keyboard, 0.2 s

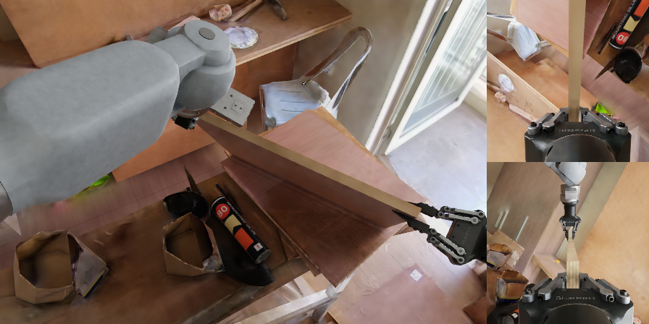R 263 524 298, -85 3 53, 46 -45 76, 17. L -97 514 508, -12 82 57, -45 47 -76, 17. Camera 869, 0 80 60, 100 0 0

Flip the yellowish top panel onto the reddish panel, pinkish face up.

R> a3 r6 w3 k2 q1 x17 L> a7 r4 s2 k1 q1 j1 x15
